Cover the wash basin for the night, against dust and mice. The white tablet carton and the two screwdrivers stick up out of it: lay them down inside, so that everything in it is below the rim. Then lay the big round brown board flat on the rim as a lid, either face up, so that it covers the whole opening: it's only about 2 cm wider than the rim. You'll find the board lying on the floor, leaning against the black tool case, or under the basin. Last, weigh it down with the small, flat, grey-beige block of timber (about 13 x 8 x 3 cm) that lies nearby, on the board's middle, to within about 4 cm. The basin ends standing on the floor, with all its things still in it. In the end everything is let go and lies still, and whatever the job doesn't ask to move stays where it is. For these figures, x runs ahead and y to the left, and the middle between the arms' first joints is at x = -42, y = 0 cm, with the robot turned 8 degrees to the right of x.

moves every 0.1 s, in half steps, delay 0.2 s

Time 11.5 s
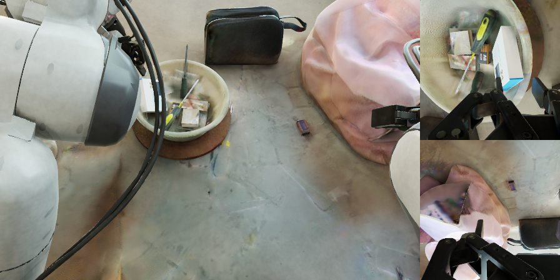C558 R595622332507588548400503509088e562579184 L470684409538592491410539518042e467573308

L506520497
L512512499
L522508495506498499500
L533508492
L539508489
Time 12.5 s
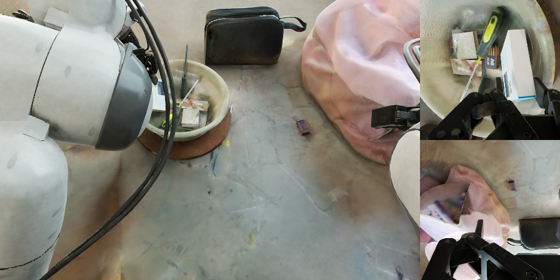C558 R595622332507588548400503509088e562579184 L478690408539592491410540520042e469575309

L500504498502496502460
L502504498502496502461
L502504498502496502471
L502502498502496500480
L502500498500496500484
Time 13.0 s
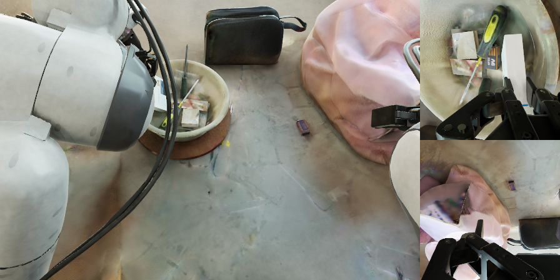C558 R595622332507588548400503509088e562579184 L478691408538592491410539519017e470575309

L502500498500496500484
L500500498500498500484
hold
hold
hold
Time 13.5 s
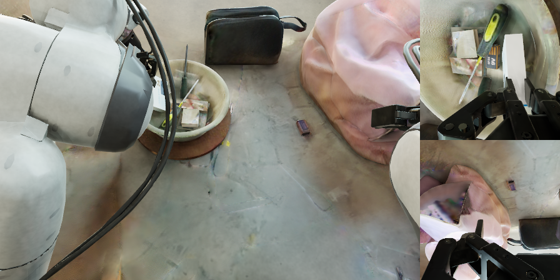C558 R595622332507588548400503509088e562579184 L478691408538592492410539518017e469574308

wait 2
L500486496
L500470496
L507442493498496496490
L515416488497492492490
L543406471497478478490
L569408450496466464490
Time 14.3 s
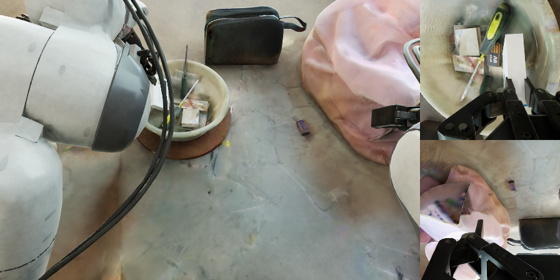C558 R595622332507588548400503509088e562579184 L479688409539592494410540516017e468573307

L598438430494452448490
L618466422495442438490
L606506425495446444490
L587532431497452454490
L551548456500470470490
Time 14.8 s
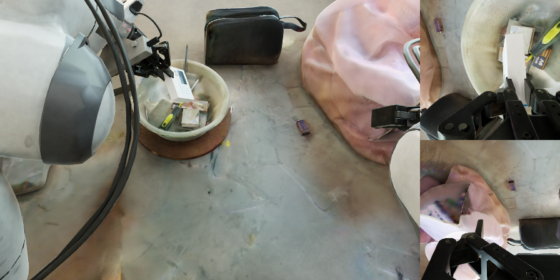C558 R595622332507588548400503509088e562579184 L494678402562579505422562493017e462565298

L525554477502482484490
L506546497505492491490
L497538512506498497490
L494532521508500499490
L495526525508500499490
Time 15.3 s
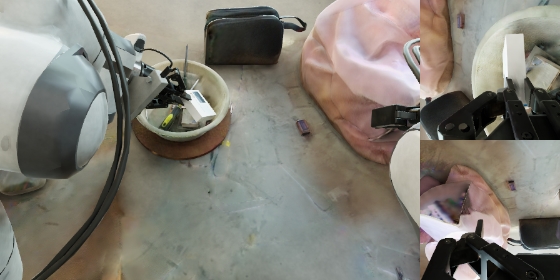C558 R595622332507588548400503509088e562579184 L504687392572568514436573477017e462563295

L497520525508502499490
L499516522506502499490
L499510522506502499490
L501506524506502499490
L501504524508502499490
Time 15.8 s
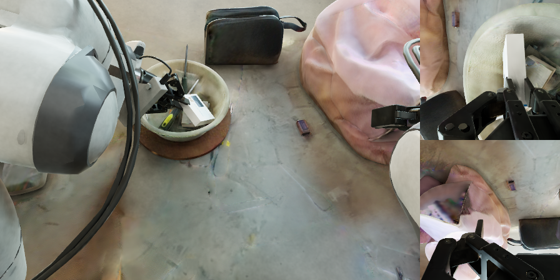C558 R595622332507588548400503509088e562579184 L503691392572568515436573477017e463564297

L501504524508502499490
L499502524508502499490
L499502524
L500500520
L502498514
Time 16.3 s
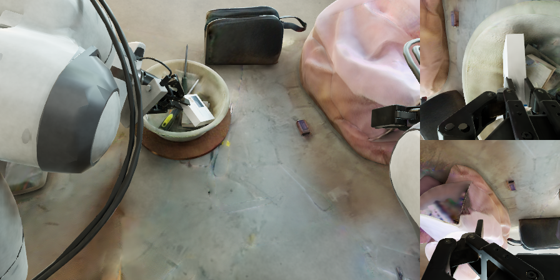C558 R595622332507588548400503509088e562579184 L503692393572568516435573479017e464565298

L501498506
hold
L500496498
L500496498
L500496498
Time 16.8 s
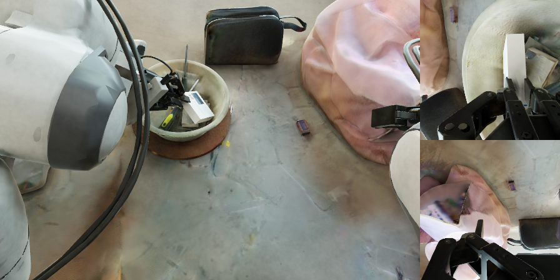C558 R595622332507588548400503509088e562579184 L503692395572568517435574480017e465566299

L500498498
hold
hold
L498496496500500500518
L494494497500500500518
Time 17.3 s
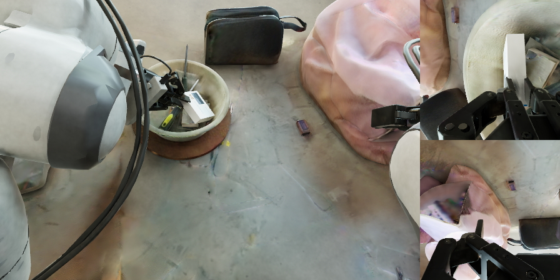C558 R595622332507588548400503509088e562579184 L503692395572567516436574480017e464566299

L487488495500500500518
L483482492500500500510
L477470489
L472460483
L469444479
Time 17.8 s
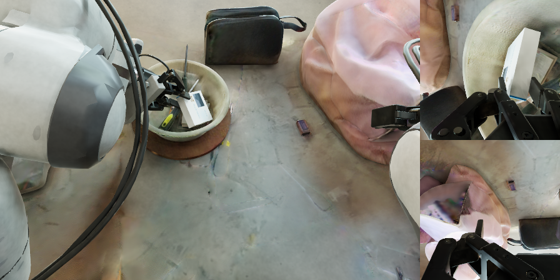C558 R595622332507588548400503509088e562579184 L501691396572567518436574480035e463565298

L469430477498504502500
L477424491502504514500
L485422506507504525500
L497436543518506548500
L511450577530508567500
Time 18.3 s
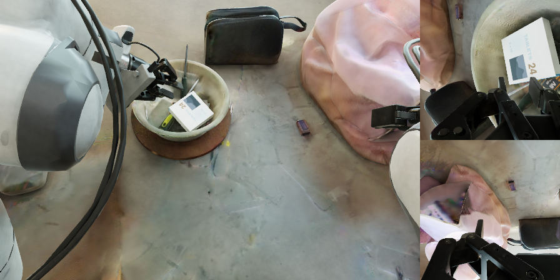C558 R595622332507588548400503509088e562579184 L496683398571569518433573484035e460563295

L525472612540510586500
L536488637547512595500
L539502638547510591500
L534512635544508585500
L521512612536506566500
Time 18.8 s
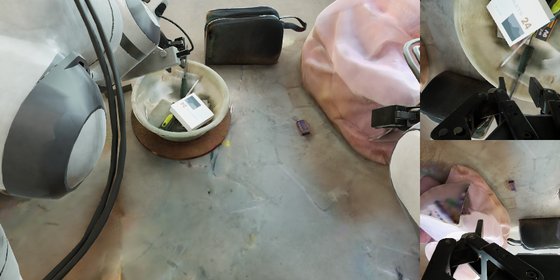C558 R595622332507588548400503509088e562579184 L498674414533589531406533504035e466563292

L513506593530504553500
L508498566520500532500
L503490544514498518500
L505486528511498509500
L504484518509498505500
